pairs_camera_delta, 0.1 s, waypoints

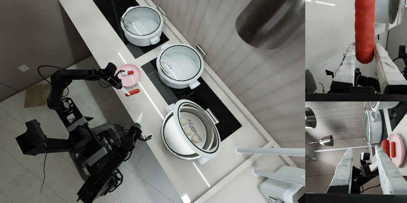R -61 75 804, 36 -87 33, -11 31 94, 35. L -156 -51 933, 74 61 28, 26 13 -96, 27. Camera 1009, 0 -31 -95

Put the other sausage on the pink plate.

R: position x=+29 y=+16 z=-45 rotation rx=-0.1 ry=+3.6 rz=+6.2 grip=-1 | L: position x=-10 y=-25 z=+20 rotation rx=+10.1 ry=-2.4 rz=+2.7 grip=-12
